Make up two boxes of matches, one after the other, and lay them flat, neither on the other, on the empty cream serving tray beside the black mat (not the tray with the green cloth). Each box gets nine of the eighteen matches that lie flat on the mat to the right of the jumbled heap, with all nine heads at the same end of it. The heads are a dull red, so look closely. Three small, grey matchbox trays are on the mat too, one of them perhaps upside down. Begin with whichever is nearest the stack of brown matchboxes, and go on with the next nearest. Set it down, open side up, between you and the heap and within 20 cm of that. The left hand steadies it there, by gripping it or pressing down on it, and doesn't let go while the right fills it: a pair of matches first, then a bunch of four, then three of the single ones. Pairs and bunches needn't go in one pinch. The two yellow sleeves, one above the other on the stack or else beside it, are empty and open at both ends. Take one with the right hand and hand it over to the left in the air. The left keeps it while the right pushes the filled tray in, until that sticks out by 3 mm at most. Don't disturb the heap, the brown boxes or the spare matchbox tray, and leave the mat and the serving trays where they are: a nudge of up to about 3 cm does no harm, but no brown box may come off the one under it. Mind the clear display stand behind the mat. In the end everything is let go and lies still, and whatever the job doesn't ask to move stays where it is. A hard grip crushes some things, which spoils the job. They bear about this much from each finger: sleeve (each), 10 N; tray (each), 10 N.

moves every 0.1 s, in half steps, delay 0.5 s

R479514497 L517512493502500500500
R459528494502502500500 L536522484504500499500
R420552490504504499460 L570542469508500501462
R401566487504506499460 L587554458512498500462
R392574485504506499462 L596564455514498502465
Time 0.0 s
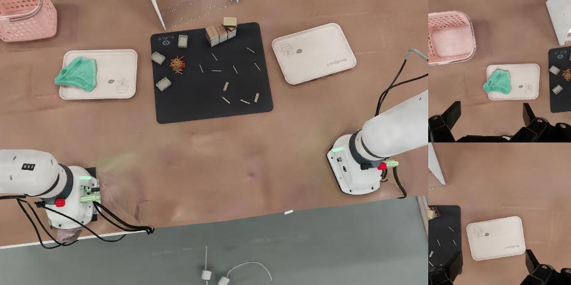C575 R603652450499600500599501517088e626597334 L363643421502600496600498499088e368598308

R395572486504506499472 L592566457514500502475
R395570488504506499482 L593564459512500502486
R393570487504506499492 L592562457512498500500
R393572488504506499500 L592562457512498500500
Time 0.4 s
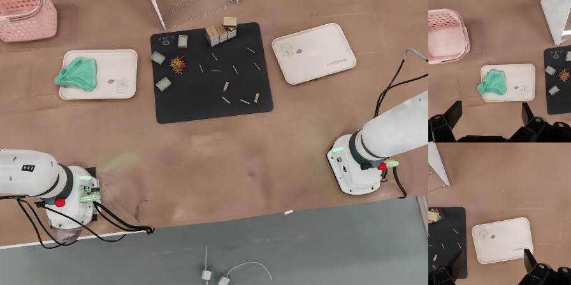C575 R591660448499600501599501515079e624597333 L373649417502600499600498498080e370596301

R393572488506506499500 L592560457514498500500
R393570488506506499500 L595562459514498502500
R393572488504506499500 L593562459512500502500
R395572490504506501500 L592560457512500502500
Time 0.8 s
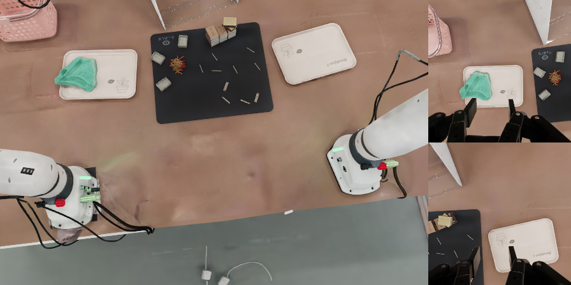C575 R568675445500600503599500511046e619598335 L393662408501600508600499499050e371593285

R394570492504506501500 L591560459512498500500
R391568487504506499500 L593560459514498500500
R391568487504506499500 L593560459514498500500
R389570491504506499500 L593560461514498502500
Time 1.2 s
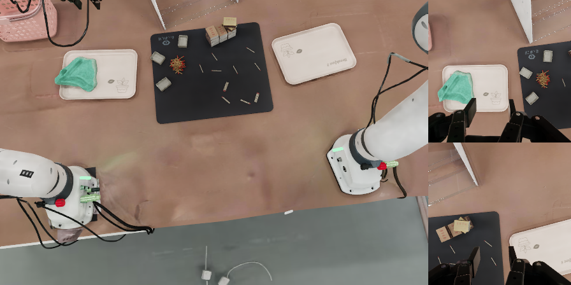C575 R545690442500600506600500506046e612602340 L413675399501599517600499499050e373593276

R392570493504506499500 L593560461512500502500
R391568491504506499500 L593560463512500500500
R389568491504506499500 L591560463512498500500
R391568491504506499500 L571546473510498500500
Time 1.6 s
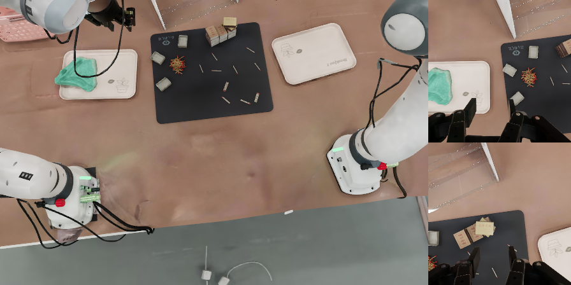C575 R526704439500600508600500503046e603607346 L431686391501597524600499499050e374593273

R392570493504506499500 L550530484508498501500
R393568490504506499500 L518508499
R391566491504506499500 L506502501
R416566495504506497500
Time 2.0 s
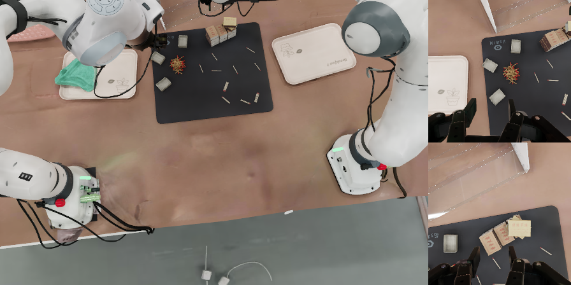C575 R500721436500599511600500498046e588621353 L453700381500594533600500500050e379593277

R443566499
R476548504
R493530505
R502508502
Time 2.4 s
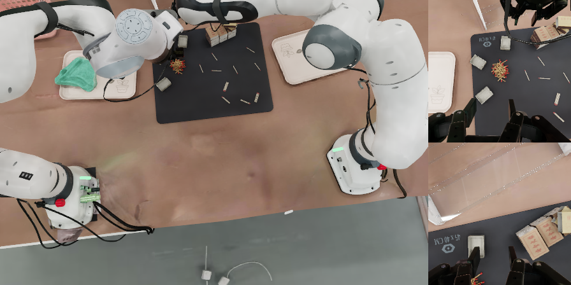C575 R478736433500599513600500494046e573641357 L462705378500593538600500501050e382593282

hold
hold
hold
hold
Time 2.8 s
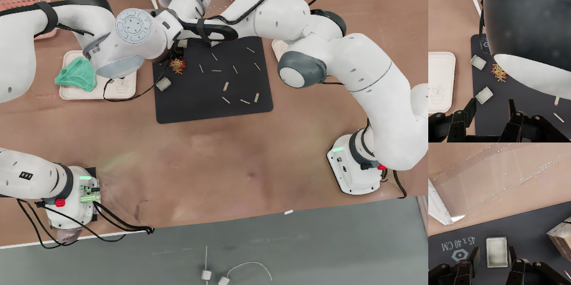C575 R468749432502599514600499492046e565662357 L462705378500593538600500501050e382593282

R500520498500498500500 L498520490510508498500
R500542498498496500500 L499542482519514495500
R500548500 L498562474529516493500
R498524502 L496554476525514494500
R498512500 L501542484523512494500
R498506498 L503540483519512495500
R500510498 L502534486514510496500
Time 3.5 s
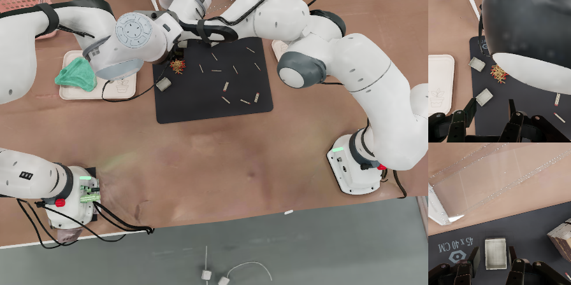C575 R468750432502599514600499492046e565662357 L462706378500592540600500498050e382593282

R498504500 L499540480514508496500
L499538482519510495500
L505534483517510493500
R498504500 L501544482521514495500
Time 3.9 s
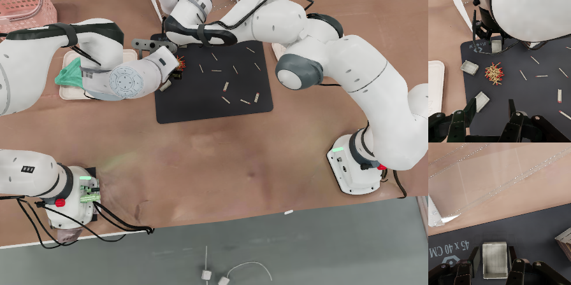C575 R468758432502599514600499494046e565666357 L462717372510582556599498486050e384594281

L502542486521514495500
R498502500500500502486 L507572465533520489500
R498500500500500502486 L510586460541526488500
R500500498498500500489 L508598472531520489500
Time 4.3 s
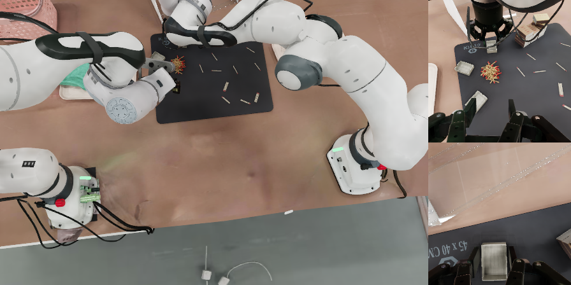C575 R468759432502599514600499494046e565667357 L461724369515576563598498479050e385594285

L508594499515510496500
R500482500 L514566524
R500464500 L513542520e492556580
R504448471500504500500 L509512505e484530541
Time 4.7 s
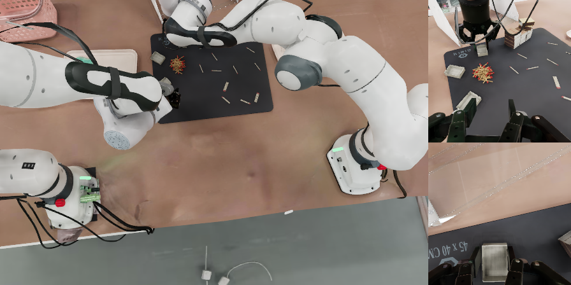C575 R468759432501599514600500494038e565667358 L462736364529560575594499465050e386597299

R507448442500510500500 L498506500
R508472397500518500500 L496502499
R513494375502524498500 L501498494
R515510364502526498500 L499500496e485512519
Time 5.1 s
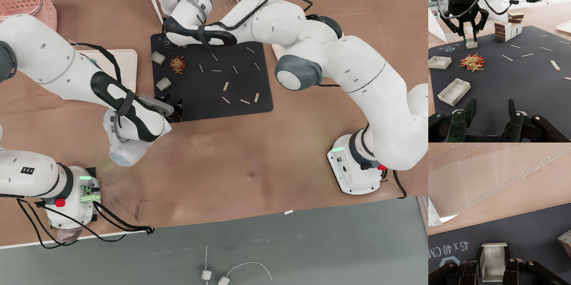C575 R468758432501599513600500494032e565667358 L464752363535551579591500459050e389610326

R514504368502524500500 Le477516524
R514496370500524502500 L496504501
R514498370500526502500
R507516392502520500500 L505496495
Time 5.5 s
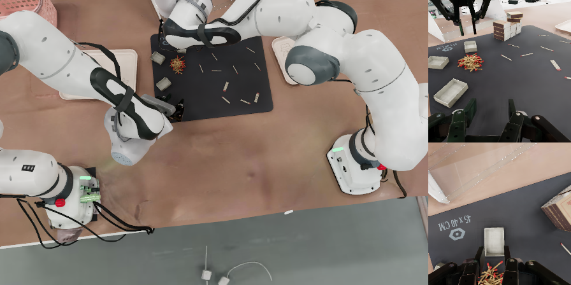C575 R468748417502599512599500484032e566647352 L465753364536550578591500458050e386614332

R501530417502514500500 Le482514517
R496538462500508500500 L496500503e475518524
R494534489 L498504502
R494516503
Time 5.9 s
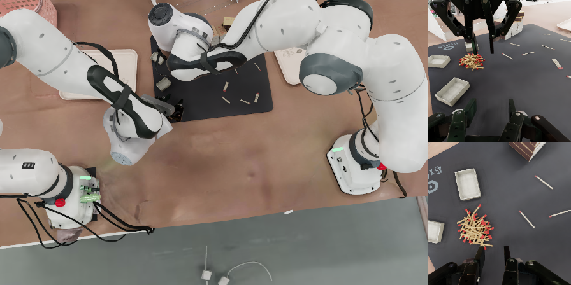C575 R470749389505599512594500466032e567633340 L464754364536551578591500458050e383616335

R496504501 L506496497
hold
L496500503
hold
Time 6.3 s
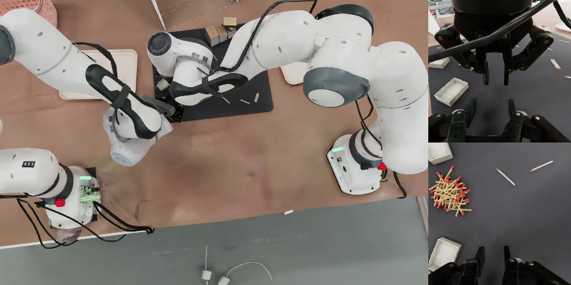C575 R470755374506599512591499458032e566631333 L464754364535551578591500459050e382617336

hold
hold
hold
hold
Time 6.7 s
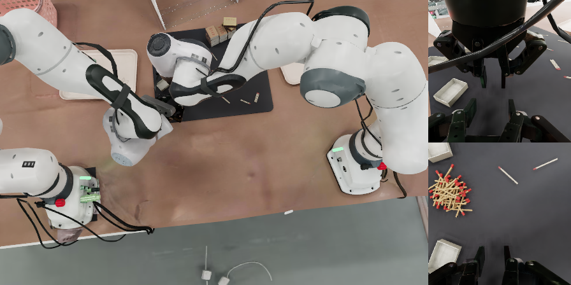C575 R470756374506599512591500458032e565632334 L465753364536550579591500458050e382617337

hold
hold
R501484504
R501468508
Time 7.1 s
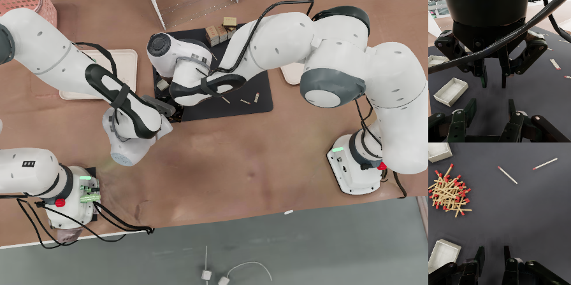C575 R470756374506599512591500458032e566632334 L465753363536551578591500458050e382618337

R500456540498494500514
R501458569496488501514
R496474606492482503511
R492486615490480504500
R486492620490480502500
R486490618492478501500
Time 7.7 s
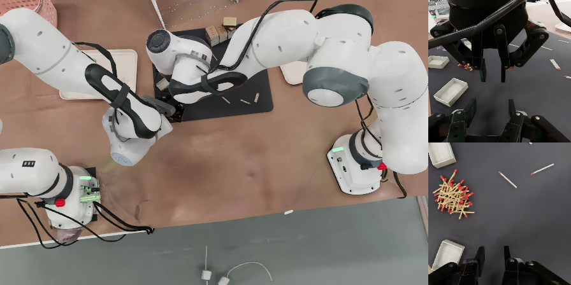C575 R470752376506599512591500458033e567631335 L465753363536551578591500458050e381618337

R486488616492478501500
R490490615490480504500
R491512586492486501500
R491528556496490501500
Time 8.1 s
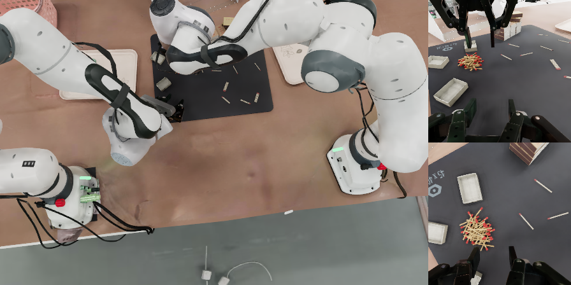C575 R470746394503600509595500468046e569633342 L465753363536551578591500458050e381618337

R488536516
R493528505
R500512502
R499504504
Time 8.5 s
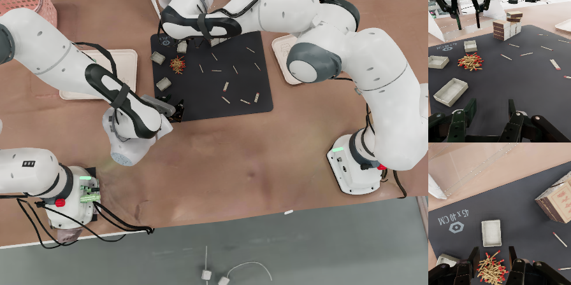C575 R469744419501600504599500483046e567648354 L465753363536551578591500458050e381618337

hold
hold
hold
hold
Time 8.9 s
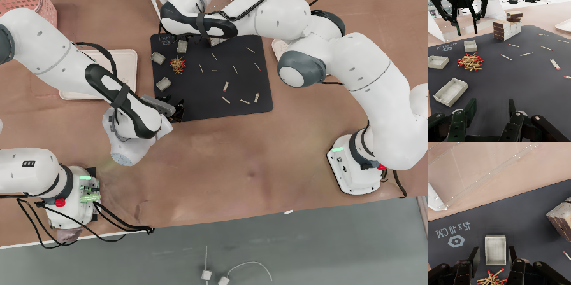C575 R468750425501600502599499488046e565663358 L465753363536551578591500458050e381618337

R500520500498502500500
R502538498
R500544498
R498532500
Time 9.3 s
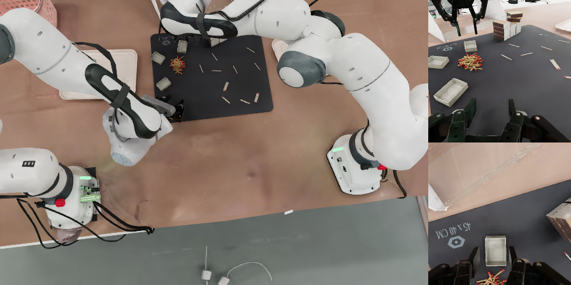C575 R468751426501600502599500487046e565664358 L465753363536551578591500458050e381618337

R498516500
R498510500
R498504500500502502485
R500502498500502500485
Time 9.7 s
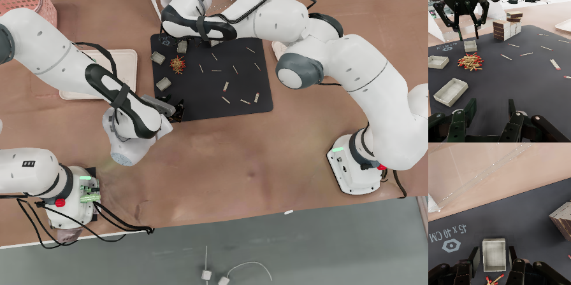C575 R468756425501600501599499487046e565666358 L465753363536551578591500458050e381618337

R500500498498500500489
hold
R500484500
R500470500
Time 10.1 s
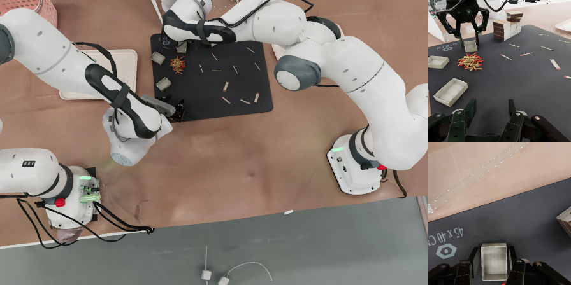C575 R468759426500600501599500486044e565669358 L465753363536551578591500458050e381618337

R502448486500502500500
R504442473500504500500
R507462430500512500500
R507488442500510500500
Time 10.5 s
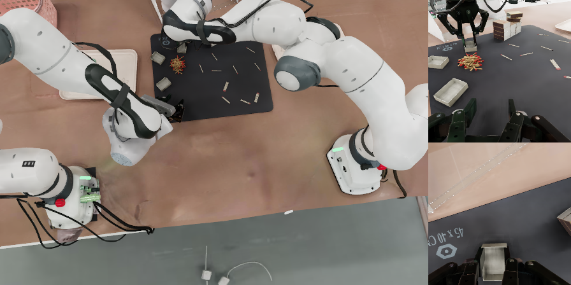C575 R468759426500600501599500486032e565669358 L465753363536551578591500458050e381618337

R508508420500512500500
R511506403500518500500
R513500364500522500500
R512498358502522500500
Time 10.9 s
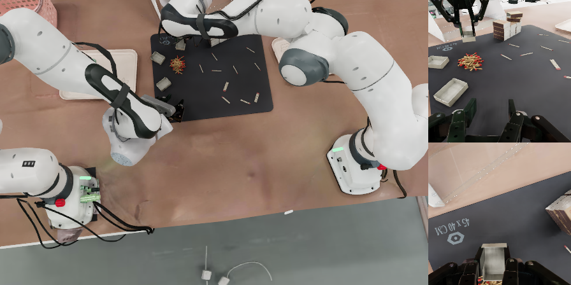C575 R468751423500600501599500485032e566660357 L465753363536551578591500458050e381618337

R514506372502522500500
R509522403500516502500
R502532425500512502500
R496536464500506500500
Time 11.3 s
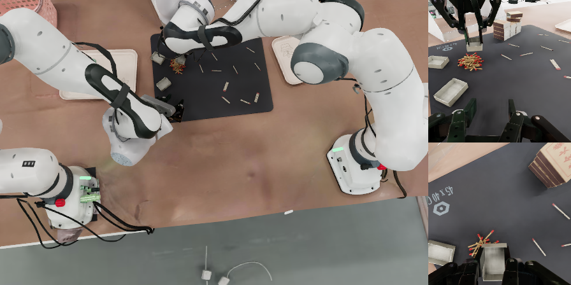C575 R469749403500600500596500472032e568641350 L465753363536551578591500458050e381618337

R492532485
R492516499
R496504503
hold
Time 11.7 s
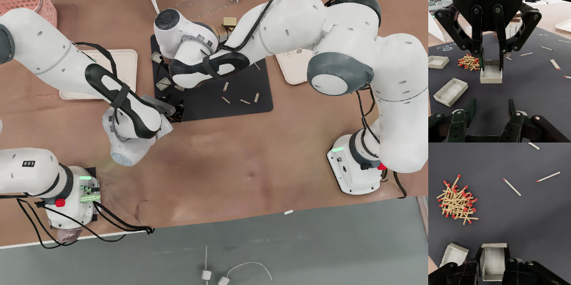C575 R471751377500600501591500460032e569630339 L465753363536551578591500458050e381618337

hold
hold
hold
R500510502
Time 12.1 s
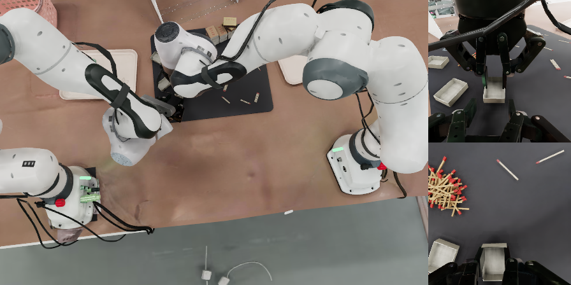C575 R470757374501600500591500458032e567631338 L465753363536551578591500458050e381618337

R500518502
R498518502
R496512503
R498504500500500502515
R498502500500500502515
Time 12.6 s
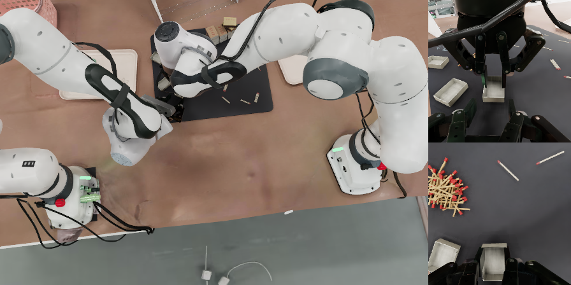C575 R470757374501600501591500458032e567632338 L465753363536551578591500458050e381618337

R498482502500500500511
R501460504
R532446495500476500500
R564450484498452500500
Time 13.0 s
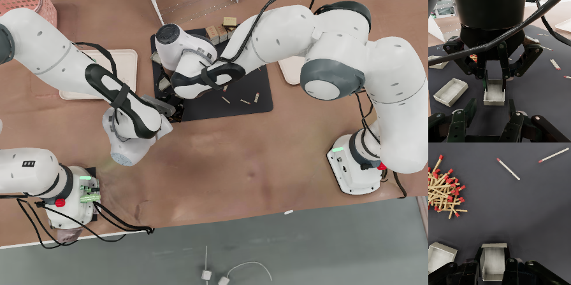C575 R470759374501600501591500458033e567633338 L465753363536551578591500458050e381618337

R606474467498426500471
R625488460498410502471
R636498452498404502475
R635496457498404502485
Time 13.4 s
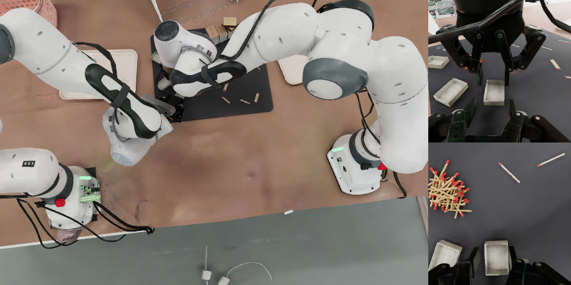C575 R470755375501600501592500461046e569630338 L465753363536551578591500458050e381618337

R620496463498414502495
R606504465498424502500
R561512478498454502500
R525516490500482502500
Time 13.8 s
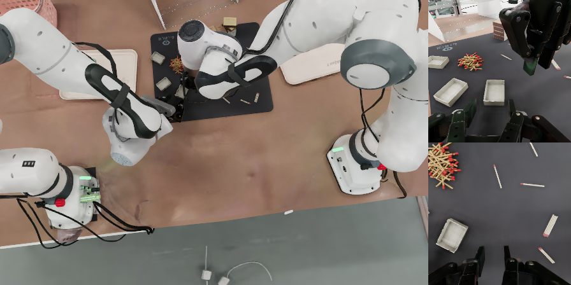C575 R492749368501600501598499518027e582615336 L465753363536551578591500458050e381618337

R498510500
R498506500
hold
hold
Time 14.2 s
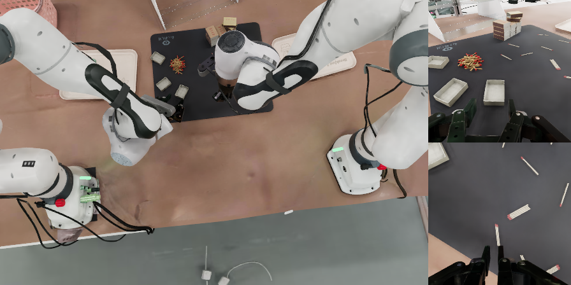C575 R516750361500600500571500570016e596604332 L465753363536551578591500458050e381618337

hold
R484518513 L509510517
R470538527 L515518534
R470546527 L518522536
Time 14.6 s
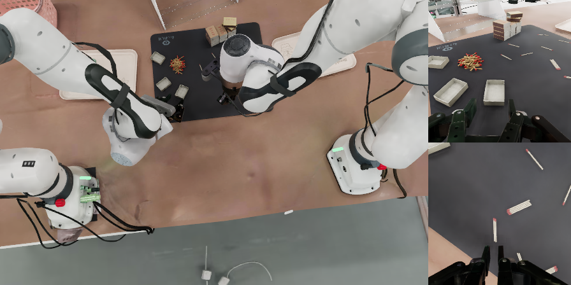C575 R517751360500600500568500574016e596605333 L465753363536551578591500458050e381618337

R479536520 L512518524
R491512506 L508506511
R494508501 L505504505
R500510500 L504502501502500498482e497510509
R498512502 L502502500502500500482e495510509
R498506502 L500500500500500500484
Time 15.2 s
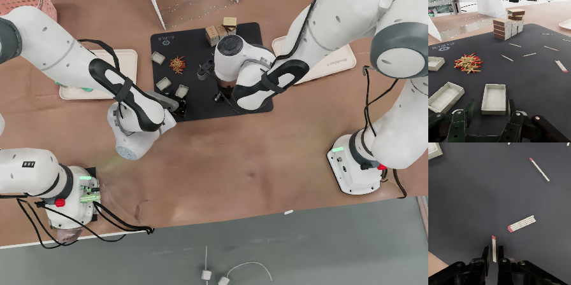C575 R513758364500600500568500574016e591609338 L467756369536551578591500459050e381622341

R498506500 L500498500500500500495
R498506500 L500502502
R498506500 L500504500
R498506500 L500504500
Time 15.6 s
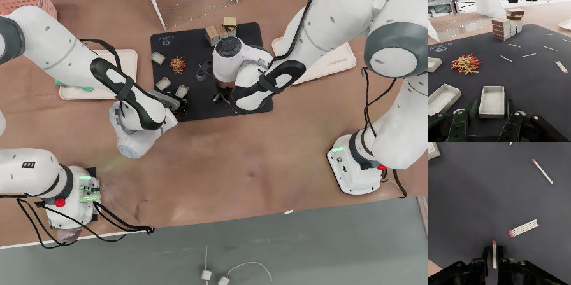C575 R512760364500600500568500574016e590611339 L468757370536550579591500458042e382623342

R498506500
R498506500
R498506500
R498506500
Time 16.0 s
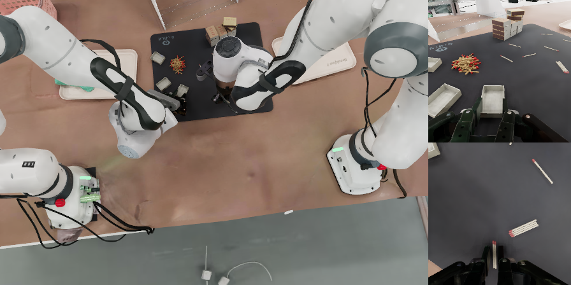C575 R512760364500600500568500574016e590611339 L468757370536550579591500458032e381624343

R498506500
R498506500
R498506500
R498506500
R498506500
R498506500
R498506500
R498506500
R498504500
hold
R498502500500498500483
R498502500500498500483
R498482502500500500487
R500462502
R481442509498520500500
R462438514498540498500
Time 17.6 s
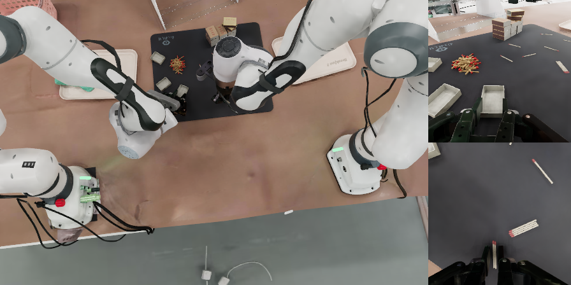C575 R512760364500600500568500574016e590611339 L468757370536550579591500458032e381624343

R424464530498570498500
R401488538500592498498
R387506544500598500498
R392502545500598498498
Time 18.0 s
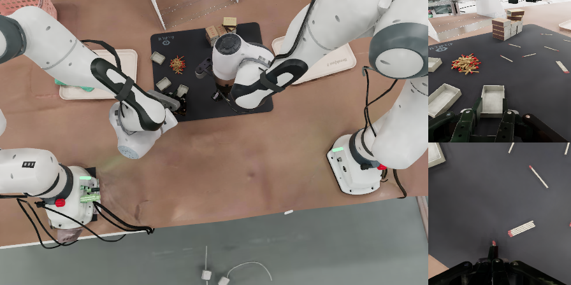C575 R511755365499600501570500572002e590609338 L468757370536550579591500458032e381624343

R401496542500590498498
R408500535500580498498
R440512518500546500498
R469516507500516498498
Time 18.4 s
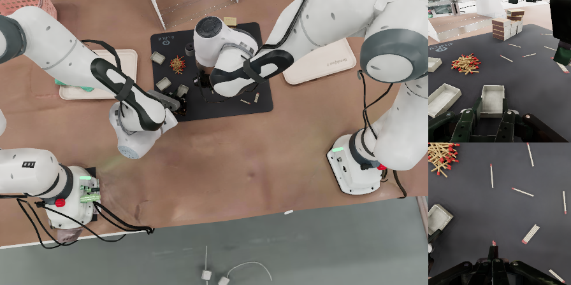C575 R495748372499600500597501523002e586613337 L468757370536550579591500458032e381624343

R494508499
hold
hold
hold
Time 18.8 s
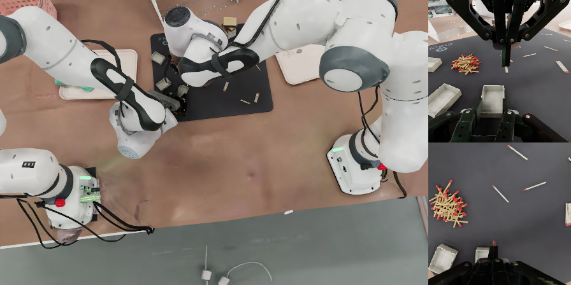C575 R476749379500600501593500462002e574624338 L468757370536550579591500458032e381624343

hold
hold
hold
hold
